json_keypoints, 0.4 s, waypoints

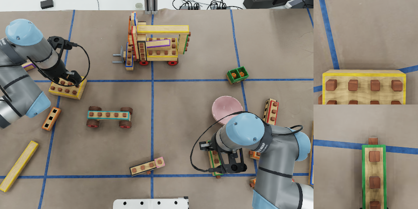R 297 -239 24, 0 0 -100, -8 100 0, 32. L 567 339 50, 0 0 -100, -22 -98 0, 83. Camera 186 -21 805, 35 -1 -94, -2 -100 0
{"right": {"points": [297.8, -238.8, 144.0, 299.6, -264.6, 23.9, 295.2, -212.6, 24.0]}, "left": {"points": [567.7, 338.6, 169.5, 556.2, 288.4, 49.6, 578.5, 388.7, 49.5]}}

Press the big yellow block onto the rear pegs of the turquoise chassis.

{"right": {"points": [297.8, -238.8, 143.9, 298.2, -248.6, 23.9, 296.5, -228.7, 24.0]}, "left": {"points": [567.7, 336.4, 158.0, 556.1, 286.0, 38.1, 579.1, 386.5, 37.9]}}
